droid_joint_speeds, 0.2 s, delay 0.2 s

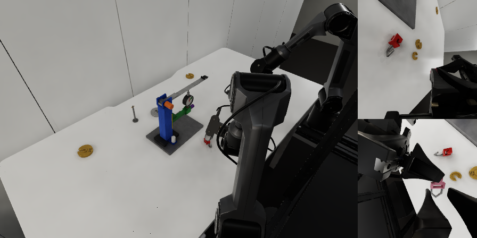R joints 27 100 -41 52 39 -74, 204 -73 92, -12 56 -82, 81 -43 -41, 39. L joints -55 113 -29 6 -46 -79, 216 -32 86, 42 -71 -57, 9 -59 80, 8. Camera -30 517 686, 50 -52 -69, -72 -69 0

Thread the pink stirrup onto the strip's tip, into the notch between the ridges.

[-0.01, -0.02, 0.00, -0.02, 0.02, 0.02, 0.60, 0.00, 0.00, 0.00, 0.00, 0.00, 0.00, 1.00]
